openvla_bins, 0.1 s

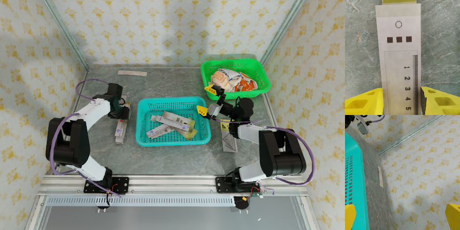R 140 -76 780, -88 -44 19, 28 -79 -54, 93. L -269 2 917, -2 22 98, 100 7 0, 34. Camera 855, 0 -50 -87

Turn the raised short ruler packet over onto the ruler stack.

128 128 128 128 128 128 255 128 128 128 127 127 128 80
